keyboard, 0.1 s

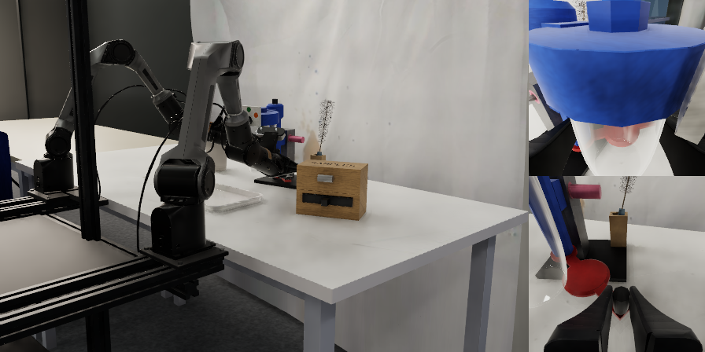R 61 281 1424, 50 37 78, 84 1 -54, 17. L -18 220 1505, 97 25 -3, -5 5 -100, 85. Camera 349, 0 20 98, 100 0 0

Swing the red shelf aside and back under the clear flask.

R> a10 q2 x17 L> a1 x40
